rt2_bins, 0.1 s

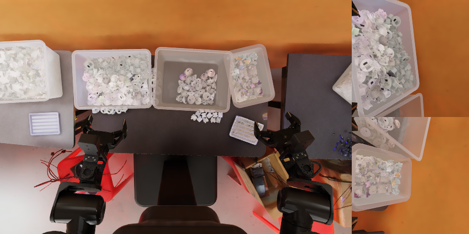R 263 -327 206, 79 22 -58, 27 -96 0, 107. L 260 234 216, 82 -10 -56, -14 -99 -3, 107. Camera 303 12 950, -7 -1 -100, 0 -100 1

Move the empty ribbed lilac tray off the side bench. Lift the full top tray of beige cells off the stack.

0 125 128 127 125 131 131 0 126 133 126 131 131 123 0
